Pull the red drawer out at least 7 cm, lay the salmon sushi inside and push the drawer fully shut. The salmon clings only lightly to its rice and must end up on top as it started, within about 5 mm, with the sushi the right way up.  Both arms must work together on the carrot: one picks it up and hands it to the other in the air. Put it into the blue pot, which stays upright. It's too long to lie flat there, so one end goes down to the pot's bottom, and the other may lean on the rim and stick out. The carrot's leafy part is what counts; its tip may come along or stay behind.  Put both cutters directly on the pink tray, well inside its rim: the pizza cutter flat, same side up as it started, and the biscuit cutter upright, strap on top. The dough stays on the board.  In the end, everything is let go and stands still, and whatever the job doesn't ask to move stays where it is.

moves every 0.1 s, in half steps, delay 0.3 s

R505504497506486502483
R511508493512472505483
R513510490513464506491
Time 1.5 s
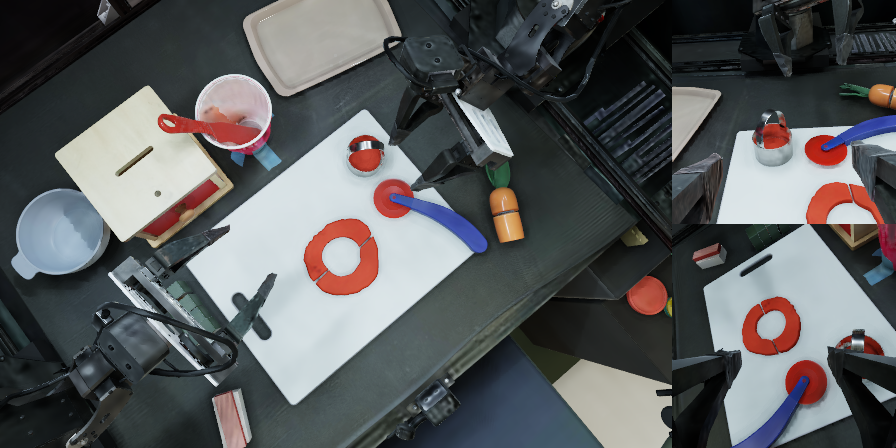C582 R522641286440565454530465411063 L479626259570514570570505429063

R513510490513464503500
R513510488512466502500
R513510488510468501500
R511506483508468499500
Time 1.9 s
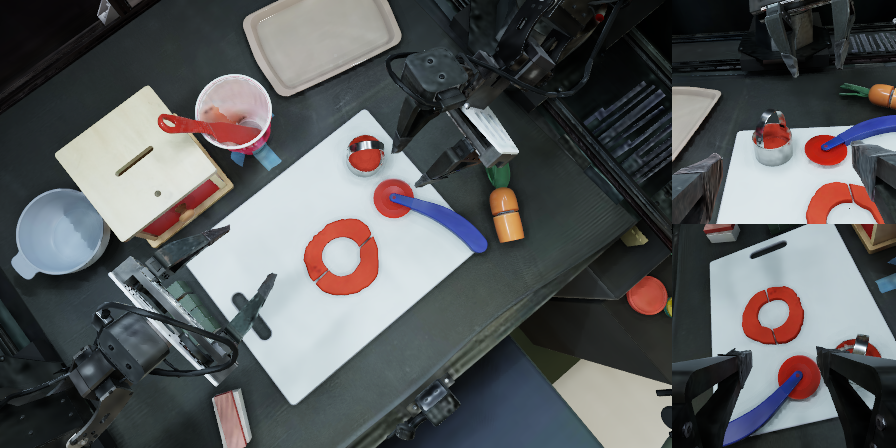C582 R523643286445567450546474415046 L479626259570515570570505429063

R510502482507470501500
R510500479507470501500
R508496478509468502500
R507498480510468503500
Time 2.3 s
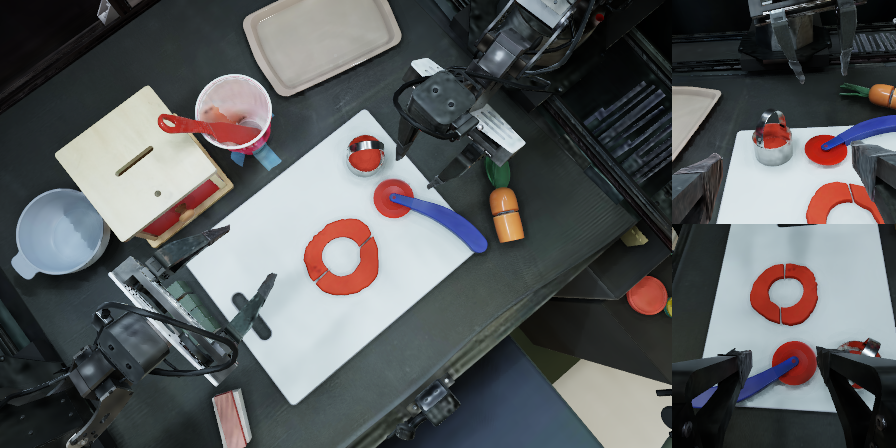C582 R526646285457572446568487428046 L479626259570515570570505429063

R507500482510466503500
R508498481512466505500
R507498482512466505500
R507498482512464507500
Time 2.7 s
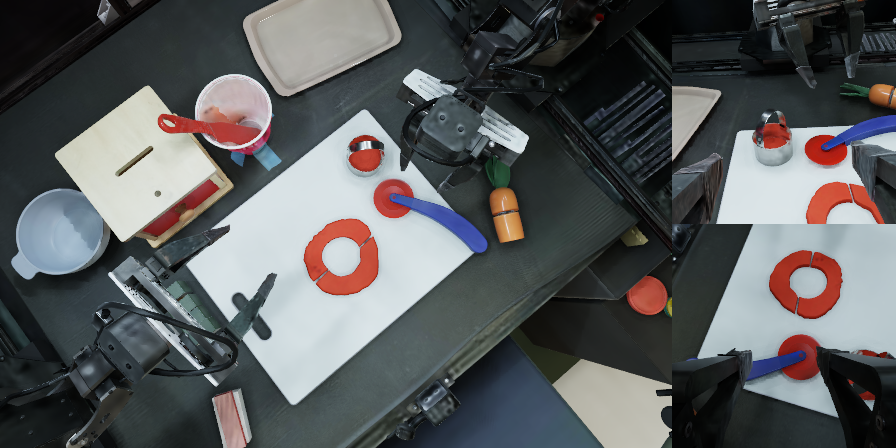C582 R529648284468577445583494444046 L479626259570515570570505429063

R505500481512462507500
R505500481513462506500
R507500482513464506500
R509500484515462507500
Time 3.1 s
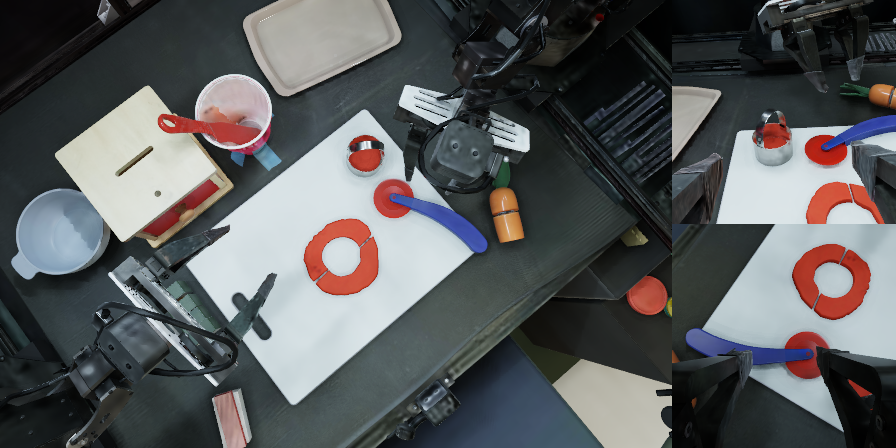C582 R532650282480582446595503468046 L479626259570515570570505429063

R507500482514462509500
R511500481514460509500
R511500481514458509500
R510500479515458507500
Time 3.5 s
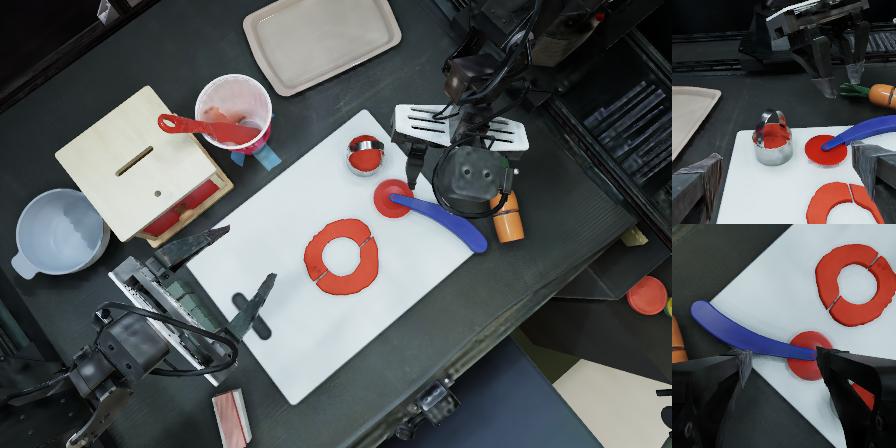C582 R533653281489587452599508491046 L479626259570515570570505429063

R511502481515460507500
R511502481515460507500
R510502482514458509500
R507502482512458507500
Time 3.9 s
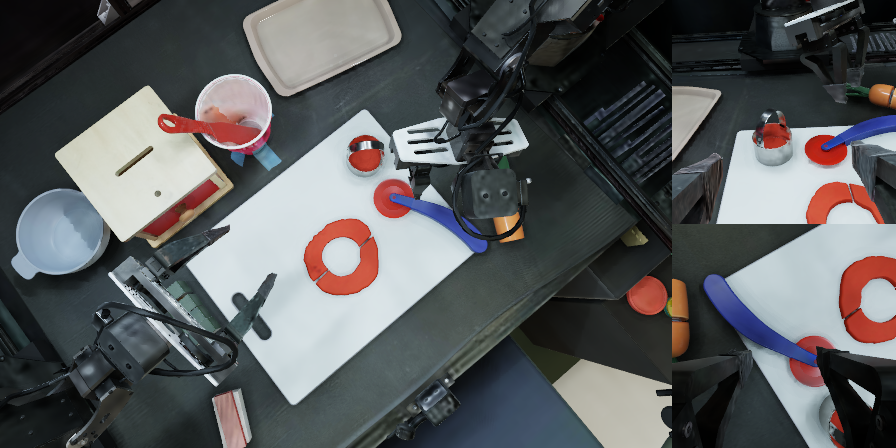C582 R535655281496591459598511514046 L479626259570515570570505429063

R507504482514460509500
R506504484515460507500
R509504484515458507500
R506504484514460509500
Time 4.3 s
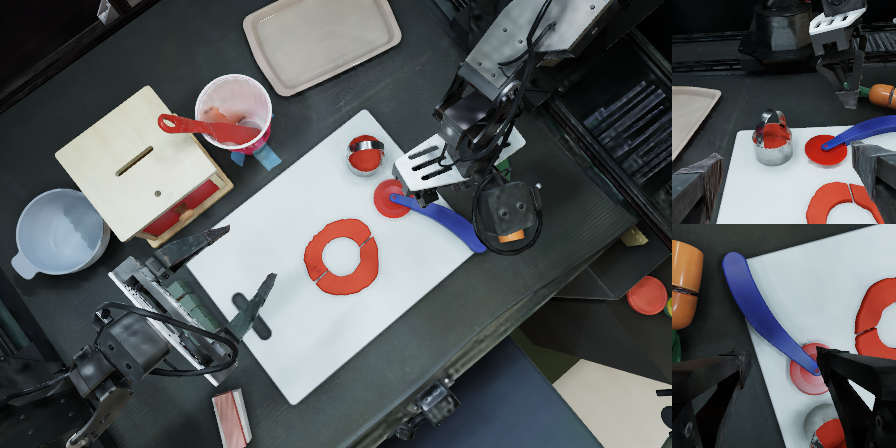C582 R536657280501595469591512540046 L479626259570515570570505429063

R506506484514460509500
R504506485515458507500
R504506485515458507500
R505506488513460506500
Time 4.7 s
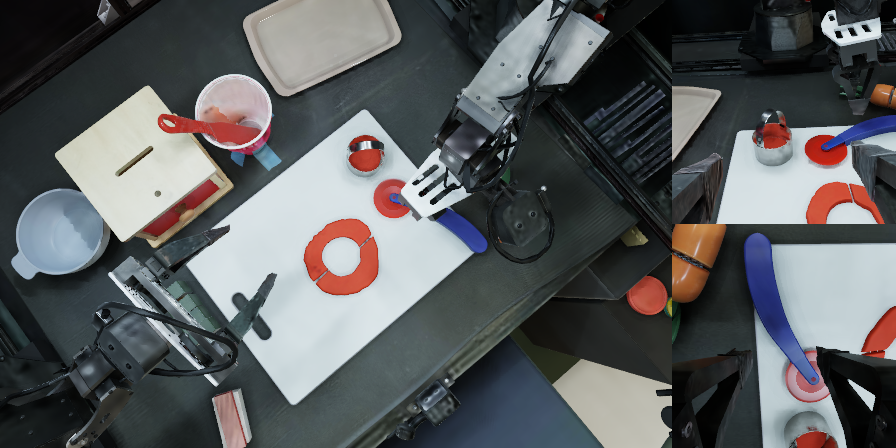C582 R537660279504598481576509564046 L479626259570515570570505429063

R505506488512462507500
R503502487508474506500
R503502487508472506500
R502504488510468506500
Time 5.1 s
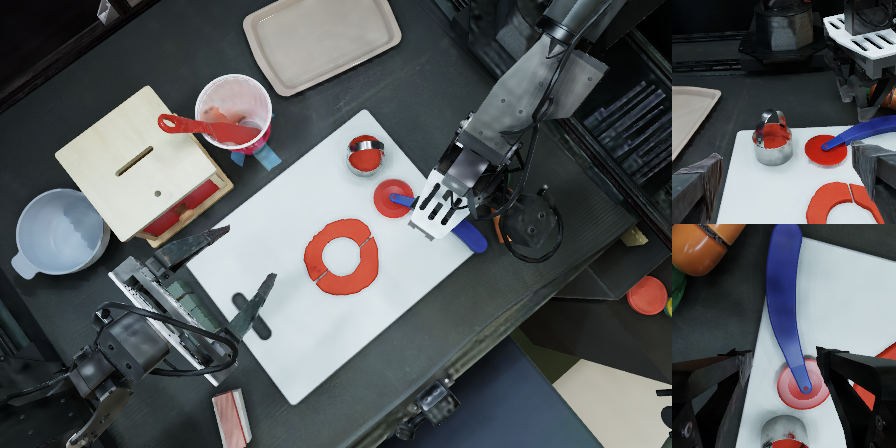C582 R538663279504600492560504580046 L479626259570515570570505429063

R503502487507474504500
R502496486503486503500
R502492486499494502500
R502490486
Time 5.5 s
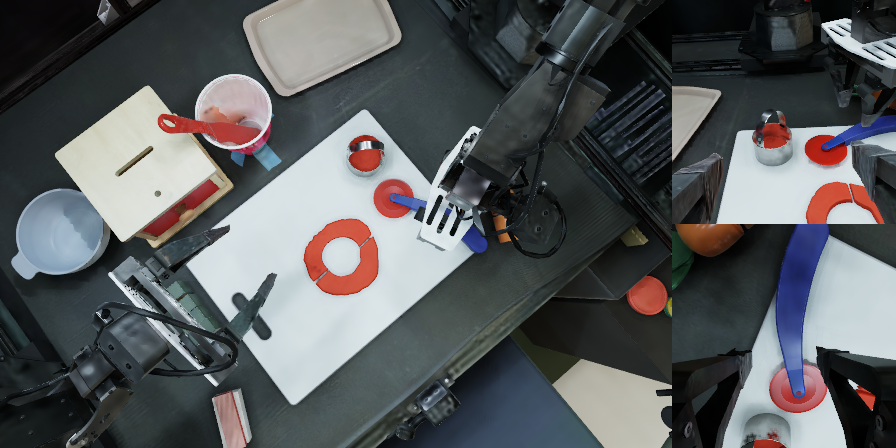C582 R537665280502600501543499590046 L479626259570515570570505429063

R503490487
R503490487
R503490487
R503490490
R504494493
R501494496
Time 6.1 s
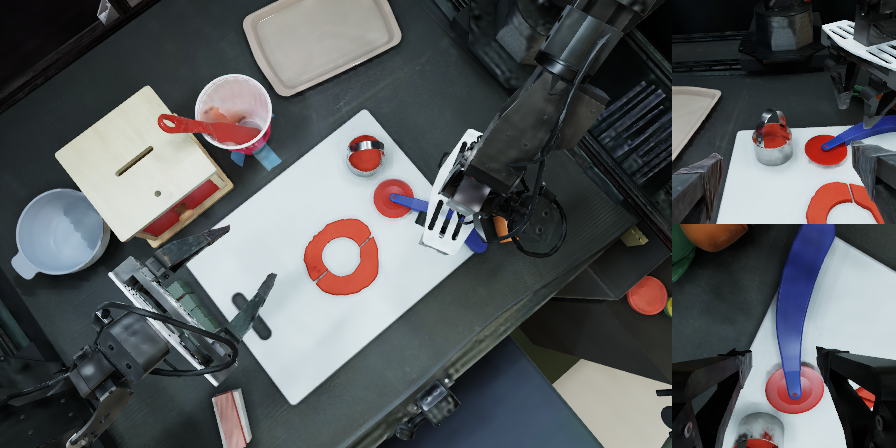C582 R537665279501600502540497592046 L479626259570515570570505429063

R501494496
R501494496
R501494496
R503496497
R501496496
R500496497
R500496497
R503496497
R500496497
R501512498
R501526498
R503534503
R505528507
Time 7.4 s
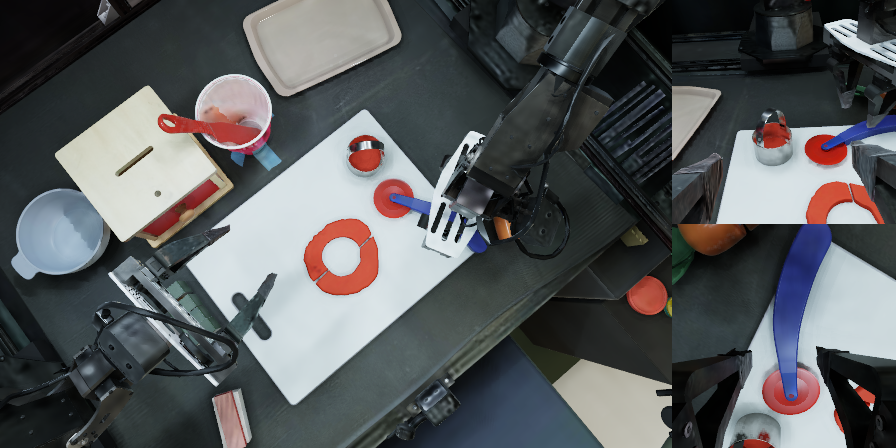C582 R538665278501600502539498592046 L479626259570515570570505429063

R506524508
R508526509
R507526511
R507524511
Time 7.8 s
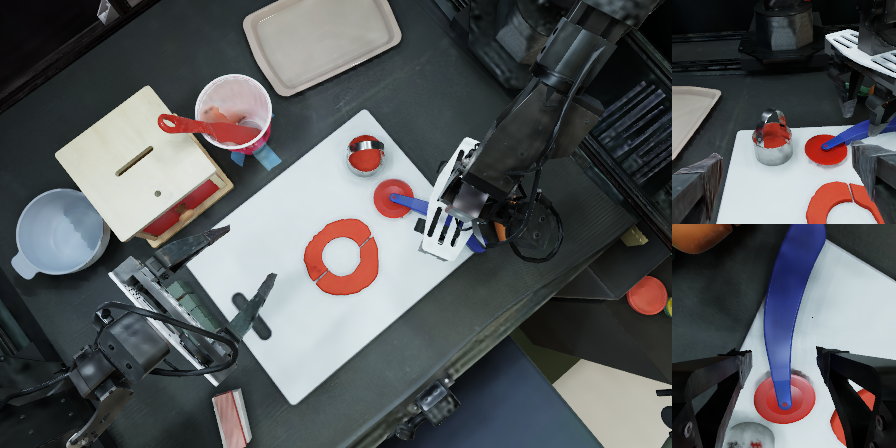C582 R537668277500600500539500592046 L479626259570515570570505429063

R507524511
R508524512
R507522511
R507514511
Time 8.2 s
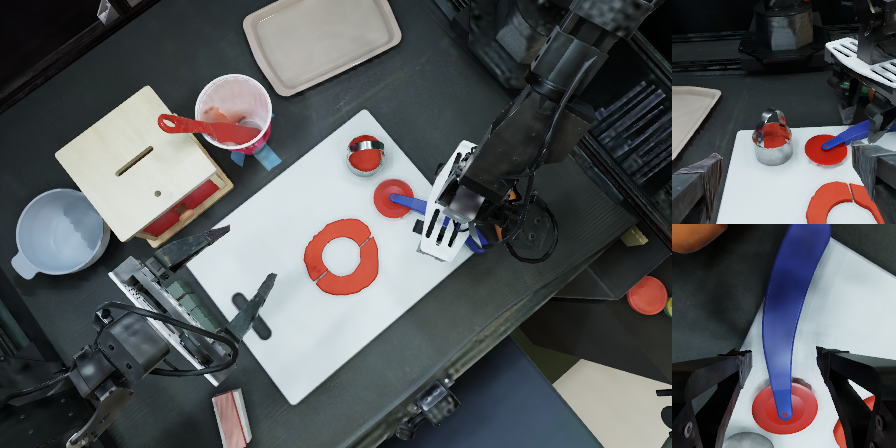C582 R537672277500600500539500592046 L479626259570515570570505429063

R508510509
R508508509
R507508511
R507508511
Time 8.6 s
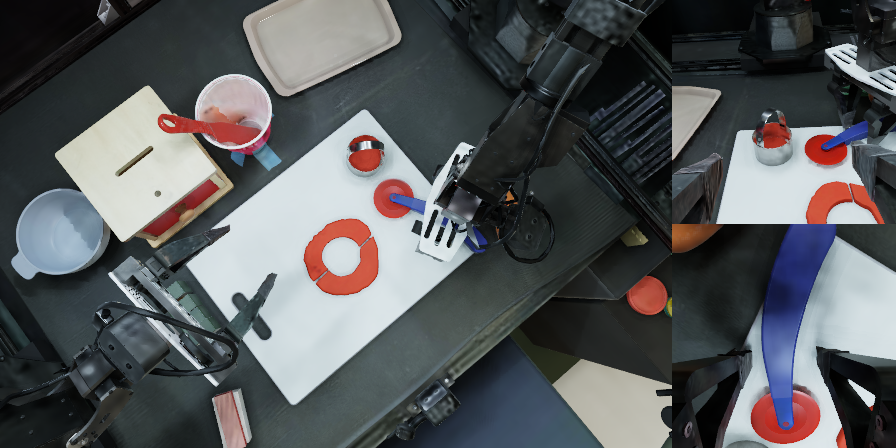C582 R537674277500600500539500592046 L479626259570515570570505429063

R507508511
R507508511
R509508511
R507508511
R506508508
R506508508
R507508511
R507508511
R507508511
R507508511
R506508508
R507508511
R507508511503502497460
R507508511503502497460
R507508511501500498468
R507508511503500500478
R505508510503502500478
R505508510501500498478
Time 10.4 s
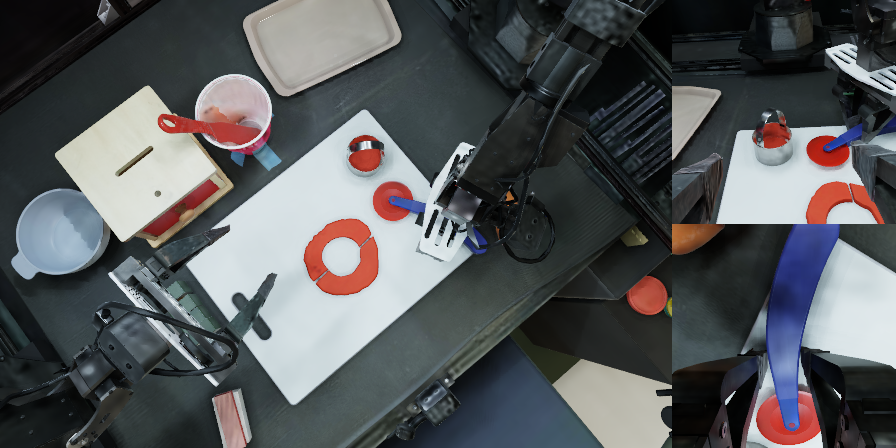C582 R537674277500600500539500592023 L479626259570515570570505429063

R505476510
R505442510
R503416505
R498406499
R500404497
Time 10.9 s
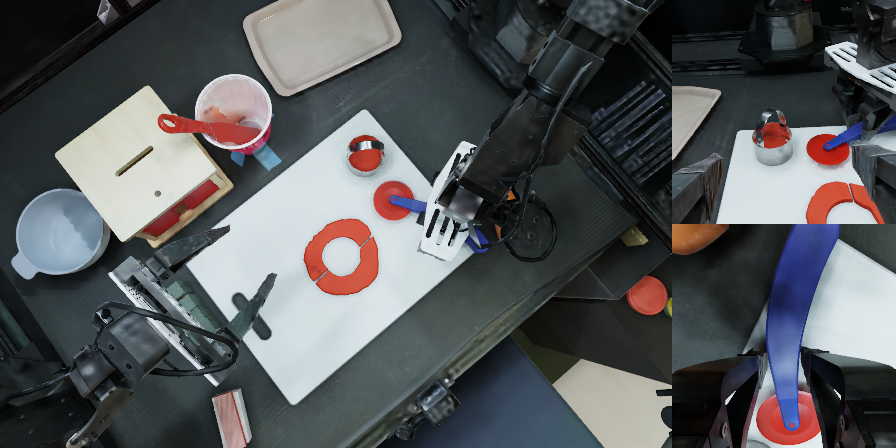C582 R538672278501600501538499592023 L479626259570515570570505429063

R497404497
R497436497
R498468499
R498490499
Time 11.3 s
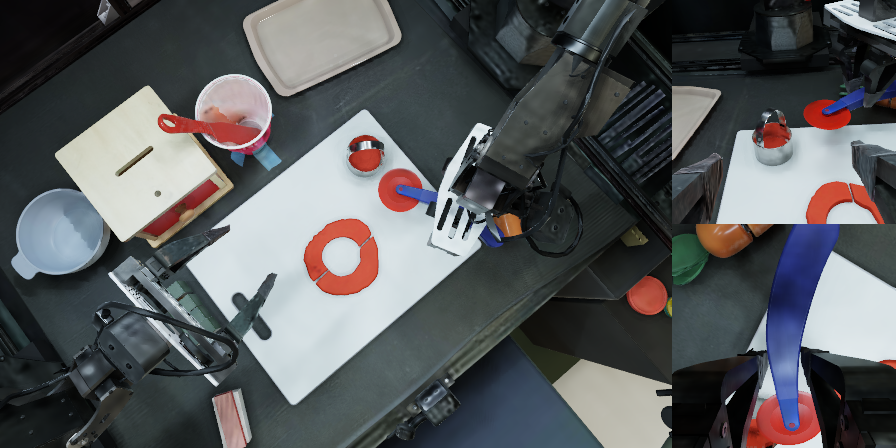C582 R538656278501600501538498592023 L479626259570515570570505429063

R498494496
R498494496
R500494497
R497494497
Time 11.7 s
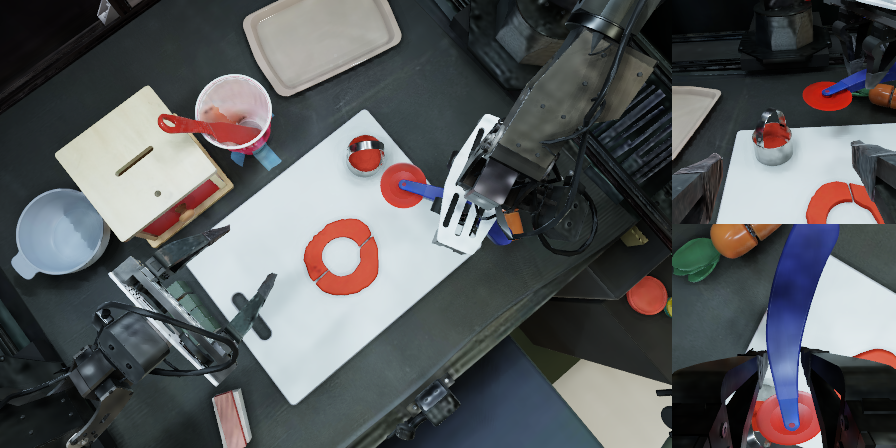C582 R538651278501600502538498592023 L479626259570515570570505429063

R497494497
R497494497
R498494499
R497494497
R497496497
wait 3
R495498509500518500490
R487498518500534500490
R485500527500544500490
R484502531501546498490
R486506535503548500490
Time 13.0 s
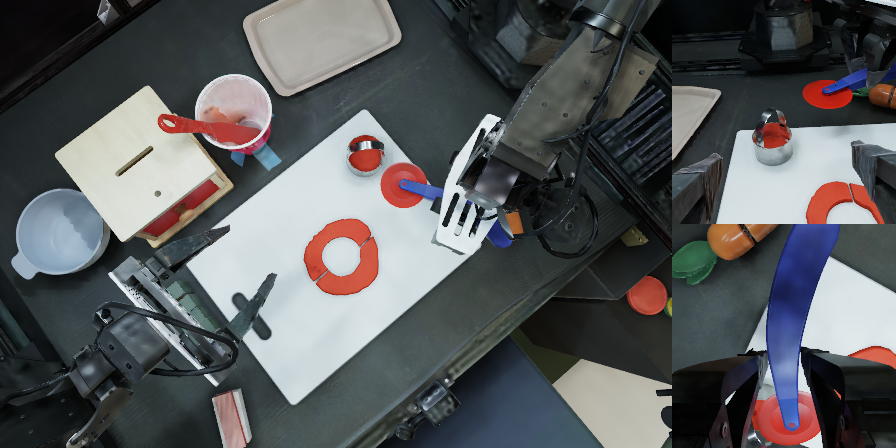C582 R538650278501600501543499590023 L479626259570515570570505429063

R486508535503548500490
R487508537503546500490
R487510537503546497490
R487508537503546497490
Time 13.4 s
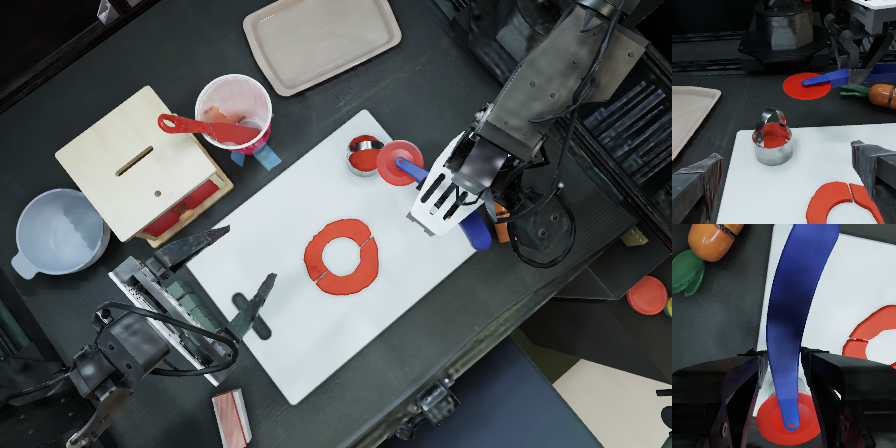C582 R535649281500600500564500577023 L479626259570515570570505429063

R487508537501548498490
R489508538503546500490
R487510537504546498490
R486508535503546497490
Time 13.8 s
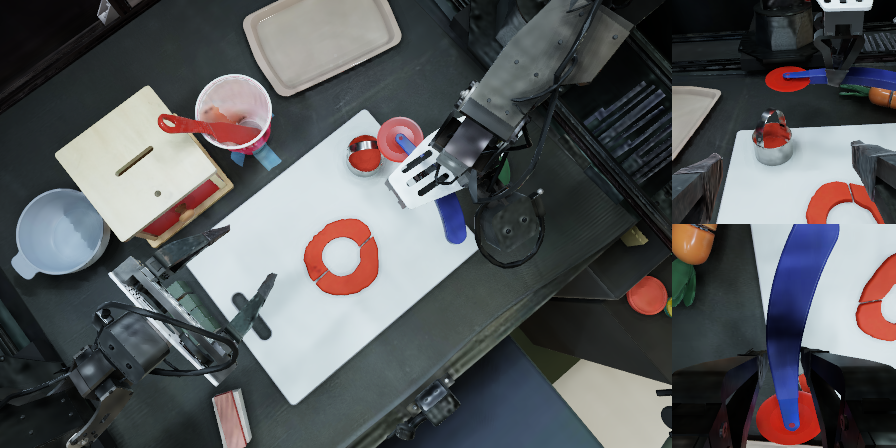C582 R532649286500600500585500553023 L479626259570515570570505429063

R487508537501546498490
R490508536501548498490
R489508535501548498490
R489510535503546497490
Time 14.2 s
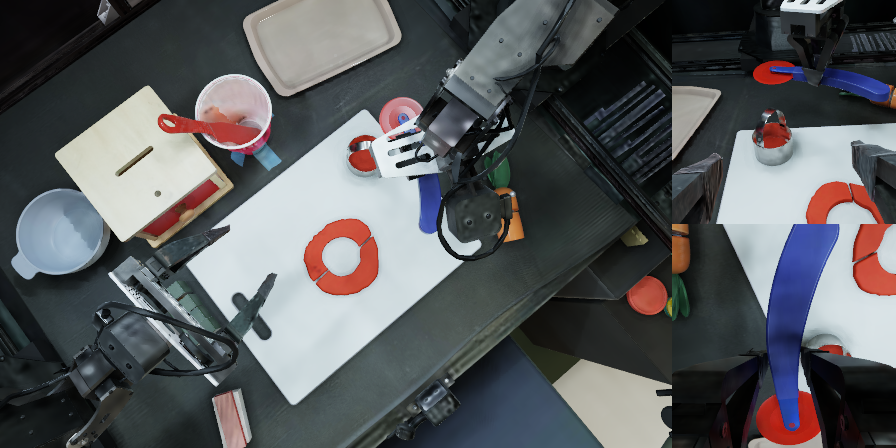C582 R529649291500600500596500527023 L479626259570515570570505429063

R487510534503546497490
R489508532501546498490
R492508535501548498490
R492508535503546500490
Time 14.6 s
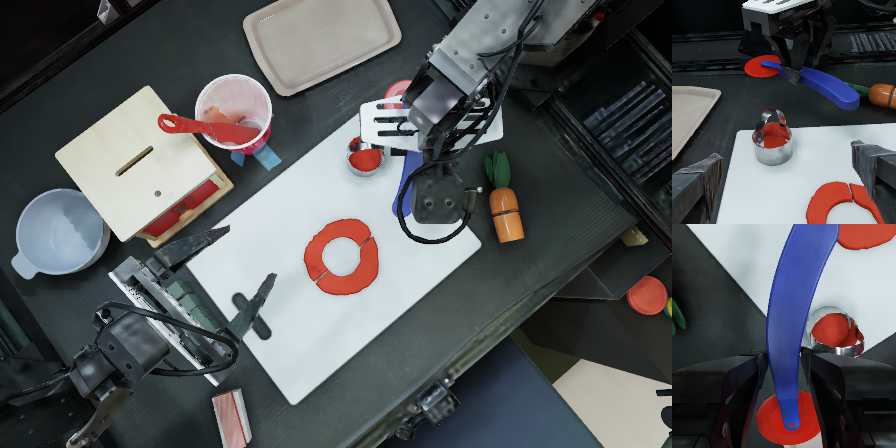C582 R527649295500600499600500502023 L479626259570515570570505429063

R490510533501546498490
R489510535503546497490
R489508535503548497490
R487508534501548498490
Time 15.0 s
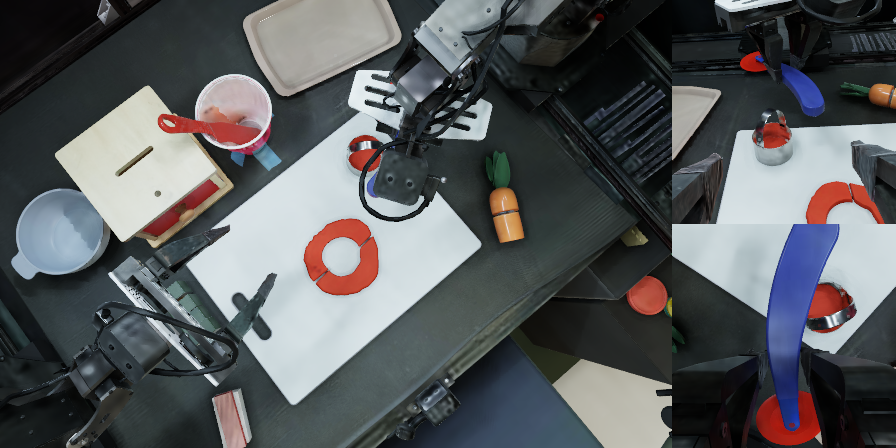C582 R524649299500600499597500474023 L479626259570515570570505429063

R490508533501546498490
R490508533501546498490
R490508533503546497490
R490510533503546497490
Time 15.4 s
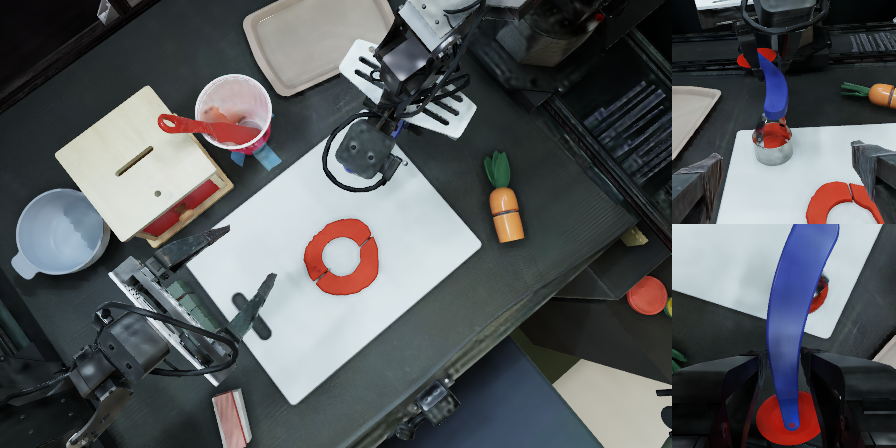C582 R521649304500600499583500445023 L479626259570515570570505429063

R490510533503546497490
R490510533501548498490
R492510535503548497490
R490510533501546498490
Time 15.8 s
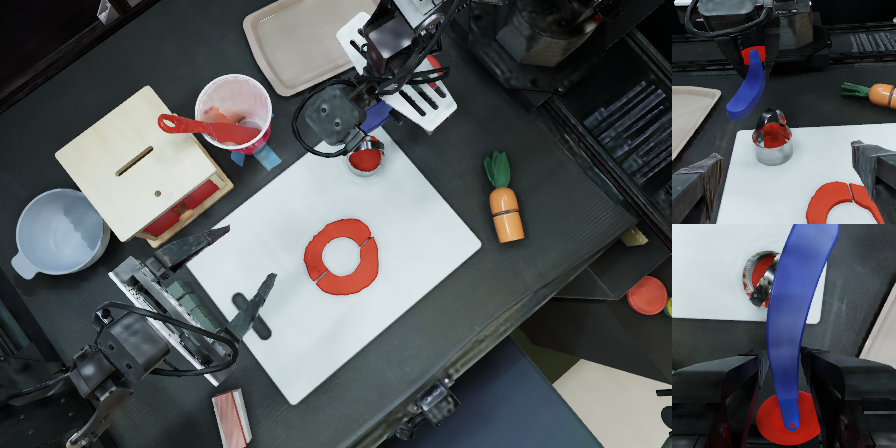C582 R518649309500600499565499424023 L479626259570515570570505429063

R490510533501546498490
R490508533501546498490
R490508533503546497490
R491508532503546497490
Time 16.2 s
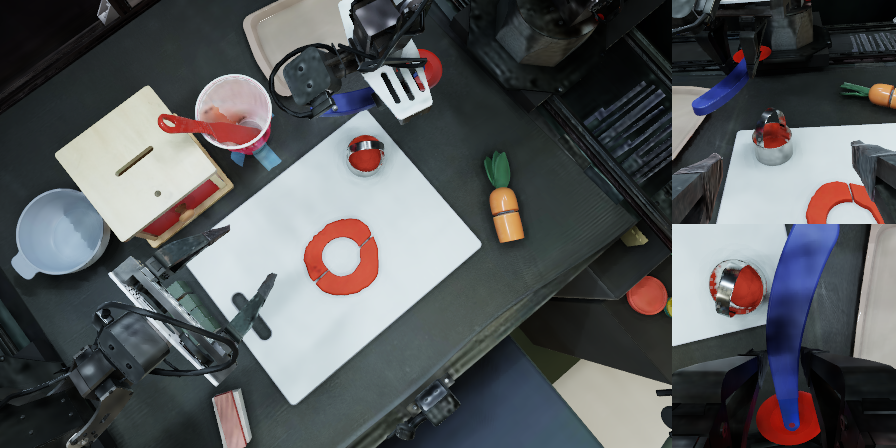C582 R516649313500600499540499409023 L479626259570515570570505429063

R490508531501546498490
R489510532501546498490
R487508531501548498490
R486508532501548498490
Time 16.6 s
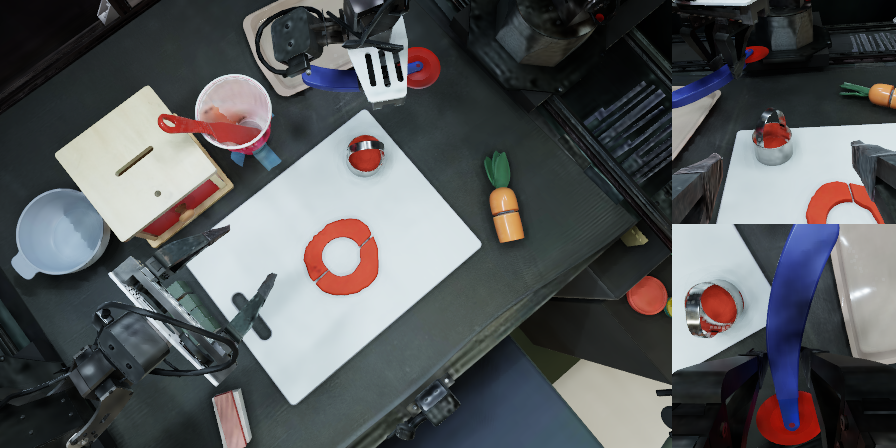C582 R514649318500600499513500401023 L479626259570515570570505429063

R487510531501546498490
R484508531501546498490
R485508530501546498490
R481508529501546498490
